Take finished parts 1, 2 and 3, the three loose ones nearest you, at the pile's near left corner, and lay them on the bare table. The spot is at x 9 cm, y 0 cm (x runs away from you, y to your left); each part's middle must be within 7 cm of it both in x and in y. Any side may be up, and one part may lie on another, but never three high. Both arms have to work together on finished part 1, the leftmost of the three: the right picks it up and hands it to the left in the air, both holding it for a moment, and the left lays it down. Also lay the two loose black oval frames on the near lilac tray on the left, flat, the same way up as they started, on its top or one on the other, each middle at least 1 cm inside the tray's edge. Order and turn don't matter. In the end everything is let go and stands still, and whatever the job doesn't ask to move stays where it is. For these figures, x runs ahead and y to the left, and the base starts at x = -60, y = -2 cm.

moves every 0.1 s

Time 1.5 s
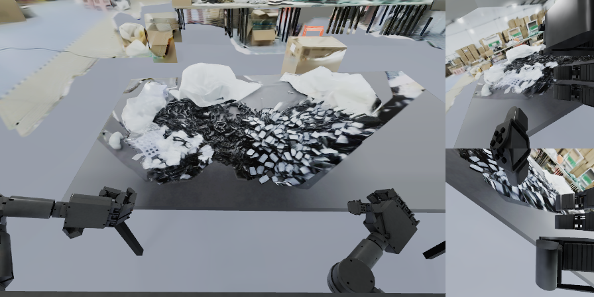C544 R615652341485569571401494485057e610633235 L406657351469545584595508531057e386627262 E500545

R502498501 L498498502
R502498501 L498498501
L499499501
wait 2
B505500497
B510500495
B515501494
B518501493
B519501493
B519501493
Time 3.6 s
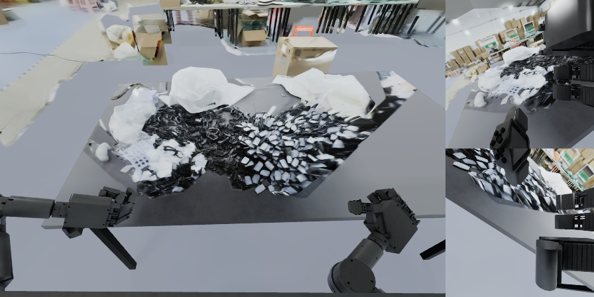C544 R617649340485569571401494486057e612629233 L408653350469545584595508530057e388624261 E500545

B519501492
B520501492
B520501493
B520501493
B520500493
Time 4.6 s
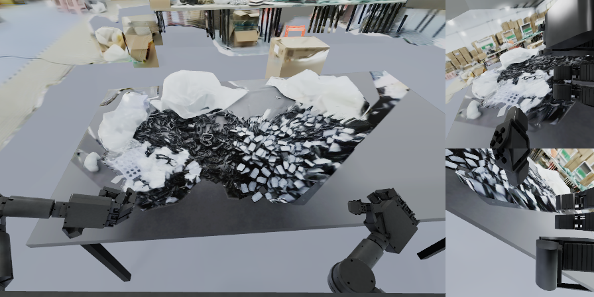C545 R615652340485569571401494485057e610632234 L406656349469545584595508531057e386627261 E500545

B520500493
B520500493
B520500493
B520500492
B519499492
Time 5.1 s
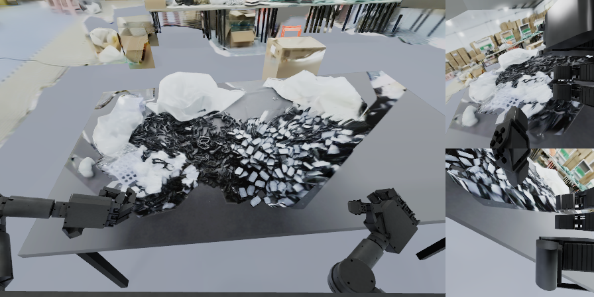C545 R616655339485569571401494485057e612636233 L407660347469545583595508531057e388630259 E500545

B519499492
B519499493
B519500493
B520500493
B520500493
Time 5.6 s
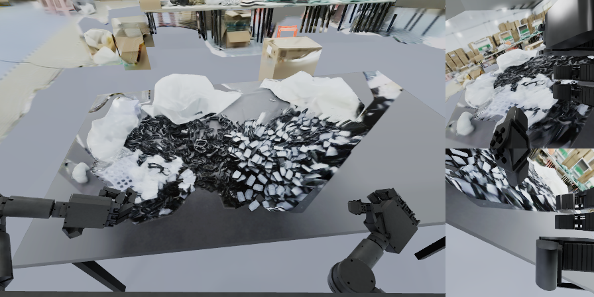C545 R614653337486569571401494487057e607634230 L405658349470545584595508529057e384628261 E500545

B520500492
B520500492
B519500493
B519500493
B519500493
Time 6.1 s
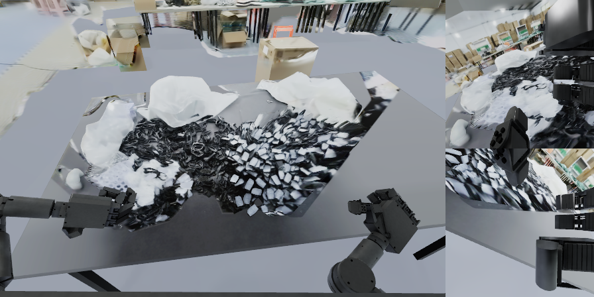C545 R615652340486569571401494486057e609632234 L405657351469545584595508530057e386627262 E500545

B519499493
B520499492
B520499492
B520500492
B520500493
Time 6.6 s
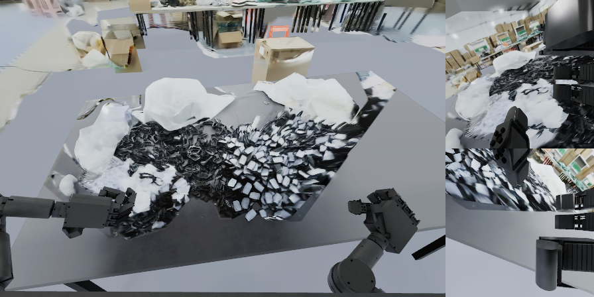C544 R614651341485569571401494485057e609632234 L405656350469545583595508531057e386626261 E500545

B519500493
B519500493
B519500493
B519500492
B520500492
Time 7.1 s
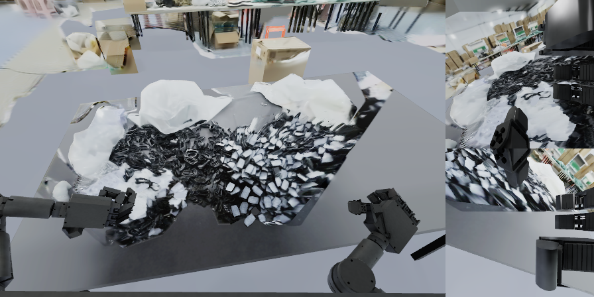C544 R613652340485569571401494485057e608632234 L403656350469545583595508531057e384627261 E500545

B520500492
B520500492
B520500493
B520499493
B519499493
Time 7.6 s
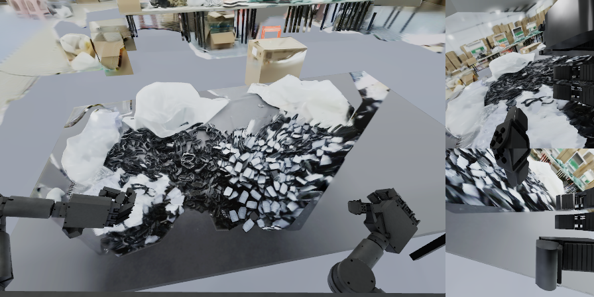C544 R617652344485569571401494485057e612632237 L408656353469545583595508531057e389627264 E500545

B519499493
B519500492
B519500492
B520500493
B520500493
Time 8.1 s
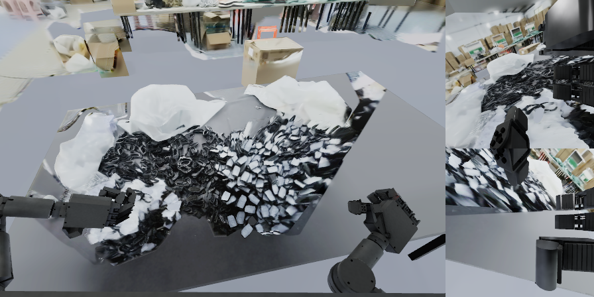C544 R611654344485569571401494485057e606635237 L402659353469545583595508531058e383629264 E500545

B520500493
B520500493
B519500492
B519500492
B519500492
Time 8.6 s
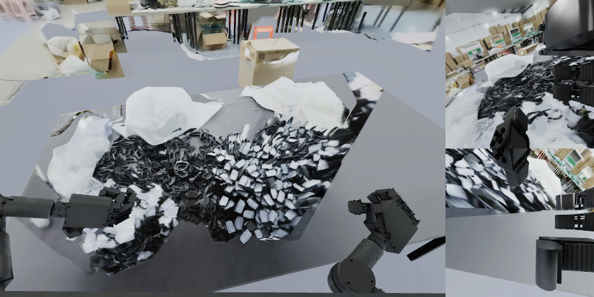C544 R615652342486569571401494486057e609633236 L405657353470545584595508530058e386627265 E500545

B520500493
B520499493
B520499493
B520499493
B520500492
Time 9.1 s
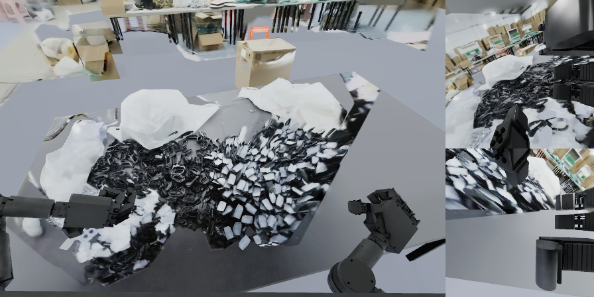C544 R614651341485569571401494485057e609632235 L405656350469545583595508531058e386626261 E500545

B519500492
B519500492
B519500493
B520500493
B520500493
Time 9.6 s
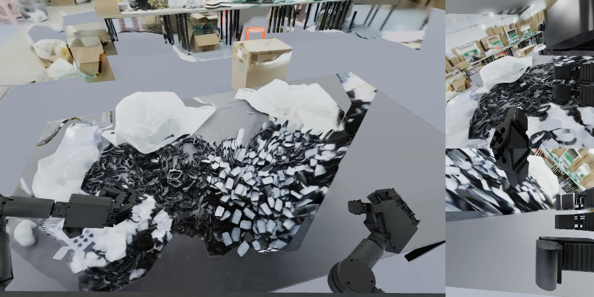C544 R614652341485569571401494486057e609633234 L405657350469545584595508531058e385627262 E500545

B520500493
B520500492
B519500492
B519500493
B519500492
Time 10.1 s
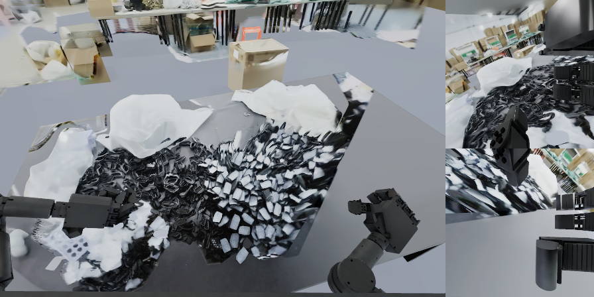C545 R612651340485569571401494486057e606631233 L402655350469545584595508530058e382626261 E500545

B520500493
B520500493
B515500494
B510499497
B505499498
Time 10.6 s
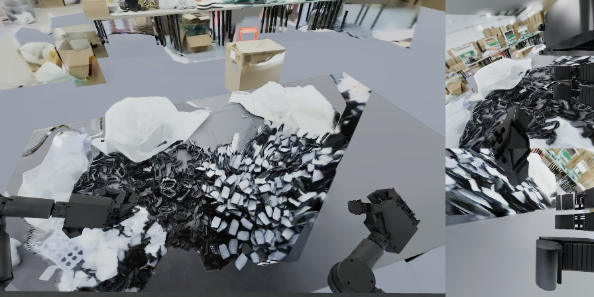C544 R614653340485569571401494486057e608633233 L404657350469545584595508530058e385628261 E500545

hold
hold
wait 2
L502500501500498499500e503501499
L508503506500495495500e509503497
L515506512500490491500e517505496
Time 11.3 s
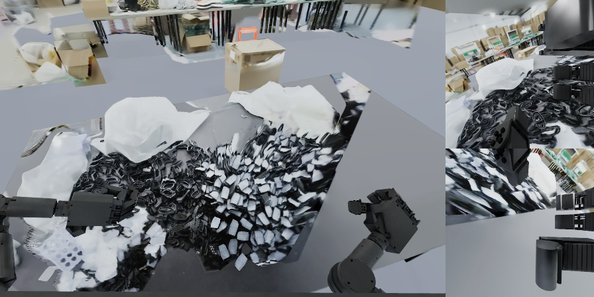C544 R614653340485569571401494486057e608633233 L406658352466547582593504536058e388629261 E500545

L521510515498486486500e526506493
L525513518497482482500e532506492
L527515519495478480500e538505490
L528519517492476478500e542503489
L528524513490474477500e545500488
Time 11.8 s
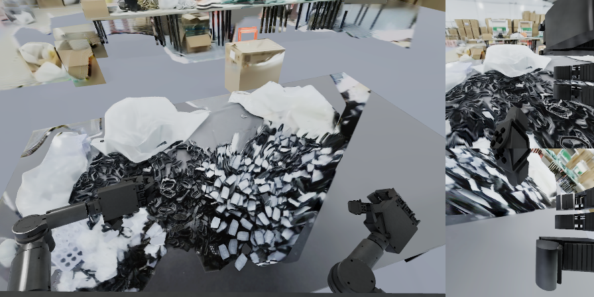C544 R614653340485569571401494486057e608633233 L419666361458567561570481569058e406631256 E500545

L527528509488473477500e546497488
L527531503486474477500e544494489
L527532498485475478500e541491490
L528532493484477479500e538489492
L527530490484481482500e533489494
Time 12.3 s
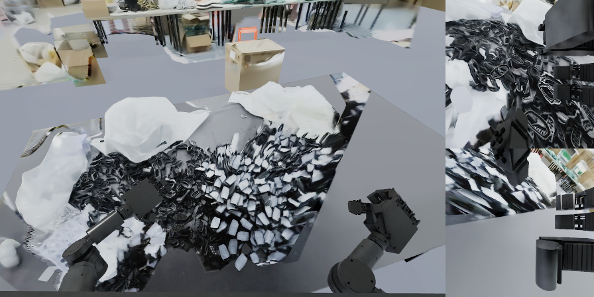C544 R614653340485569571401494486057e608633233 L433682361472593521523485596058e427627250 E500545

L523526489486485485500e526489495
L518519490490488489500e519492496
L512511493494493494500e512494497
L505504497498498498500e505498499
hold
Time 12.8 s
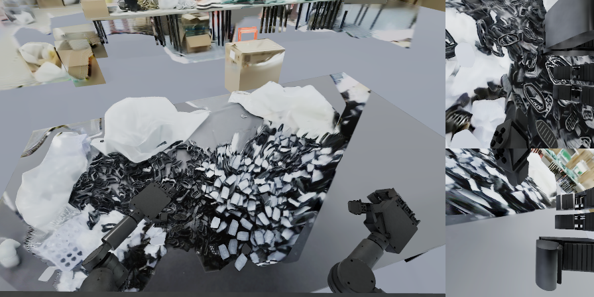C544 R614653340485569571401494486057e608633233 L439689358483598506508496600058e434624249 E500545

hold
hold
hold
L499504504500499500488
L498508509500498500488
L498510510501498500505
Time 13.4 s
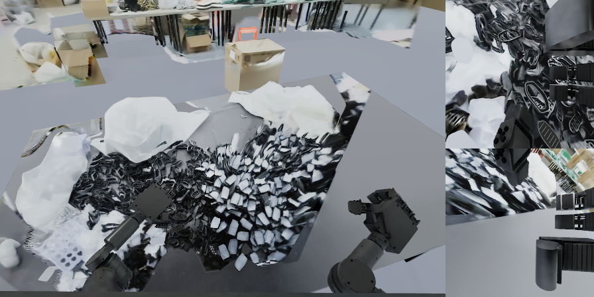C544 R614653340485569571401494486057e608633233 L440692359483598505507496600043e434624251 E500545

L497508511
L497509510501499500500
L497509511
L498505508500499500500
L499506504
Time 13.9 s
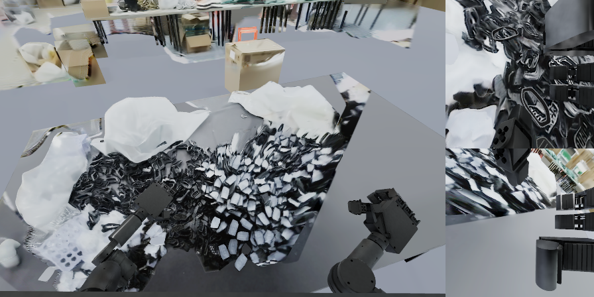C544 R614653340485569571401494486057e608633233 L439696363482598506505495600044e431623258 E500545

L500510501
L500509500
L500506500
L500505500500500500495
L499504500500500500495
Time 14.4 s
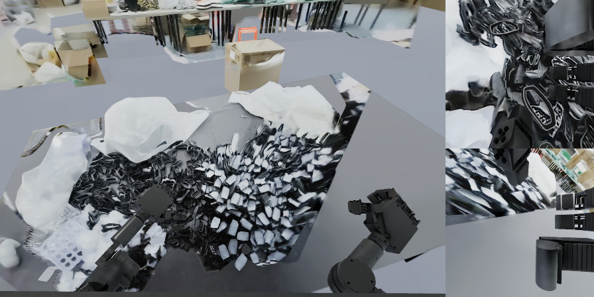C544 R614653340485569571401494486057e608633233 L439699365482598507505494600041e429623261 E500545

L499504500500499500492
L500505500500499500495
L500505500500500500492
L499504500500500500491
L499503499
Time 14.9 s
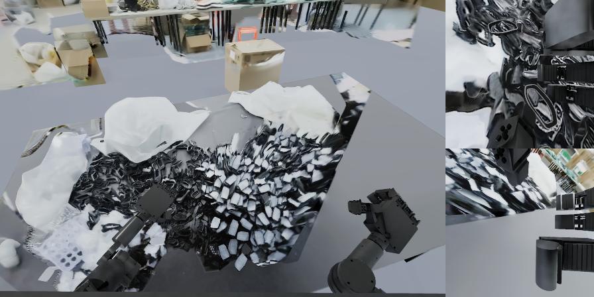C544 R614653340485569571401494486057e608633233 L439700365482598508504492600025e429623262 E500545

L499503498499500500506
L499494499
L499489499
L500488498
L500486499
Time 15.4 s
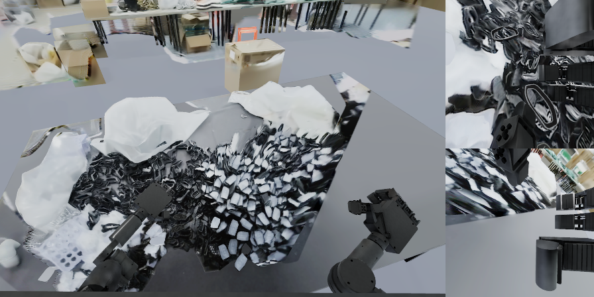C544 R614653340485569571401494486057e608633233 L438696364482598507504494600026e431623259 E500545

L500487499
L500487500
L500486500
L500486500
L500487500
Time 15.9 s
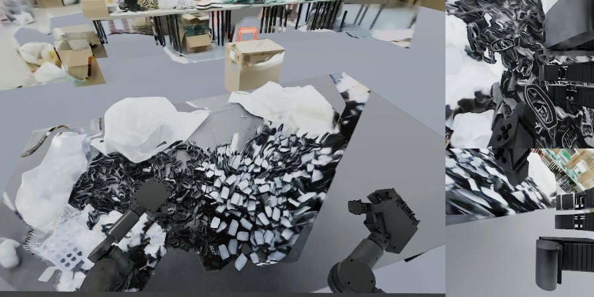C544 R614653340485569571401494486057e608633233 L438688365482598507504494600026e434623255 E500545

L500489500
L500488499
L500487499
L500486500
L500486500
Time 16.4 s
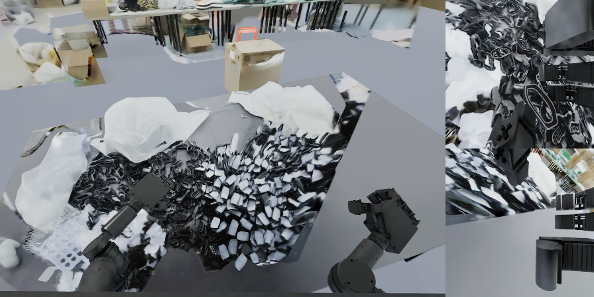C544 R614653340485569571401494486057e608633233 L438681365482598507504494600026e436622252 E500545

L500487500
L500487500
L500486500
L500488500
L500494500
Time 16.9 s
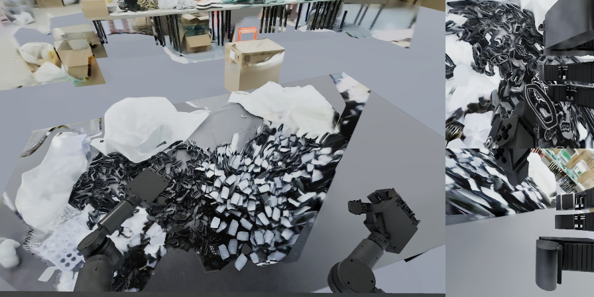C544 R614653340485569571401494486057e608633233 L438675365482598507504494600025e437622250 E500545

hold
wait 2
L496501500500499500500e500501499
L484502499501495500500e498502497
L467504498501490499500e497503495
L451508495501485499500e495505494
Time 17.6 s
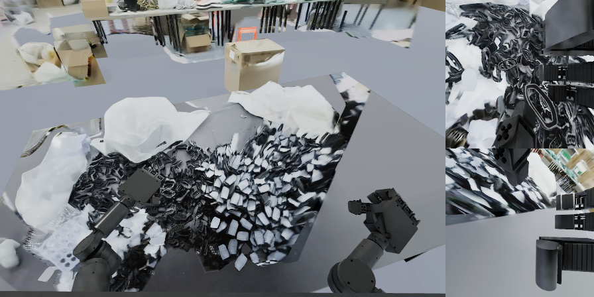C544 R614653340485569571401494486057e608633233 L428676364482598506494493600025e437623249 E500545

L438510491502481499500e493506491
L427512484501478499500e492507490
L419515476500476499500e491507489
L416516468500474499500e490507488
L416517460500474499500e490507487
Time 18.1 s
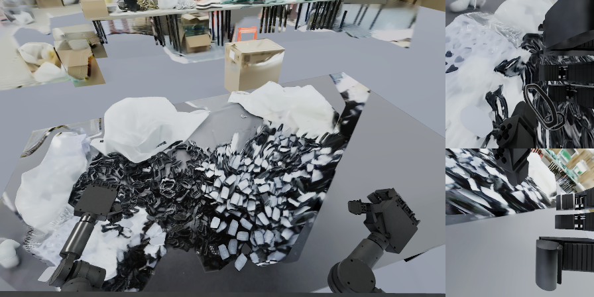C544 R614653340485569571401494486057e608633233 L388683353482598499453492588025e432626243 E500545

L419517454499475499500e490507487
L425516451498476499500e490506488
L434514450498478498500e491505488
L445512453498481498500e491504489
L457510460499485499500e493503491
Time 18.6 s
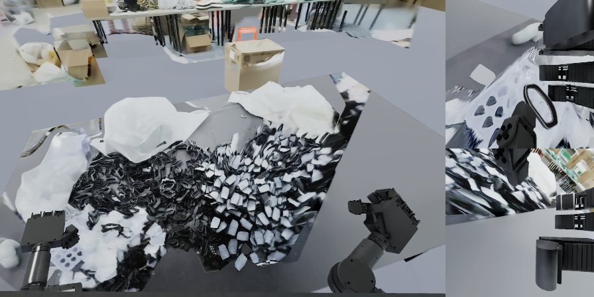C544 R614653340485569571401494486057e608633233 L352691328486598490422495563025e428629238 E500545

L470508470499489499500e495502494
L482504482499494499500e497501496
L494502493e499501498
hold
hold
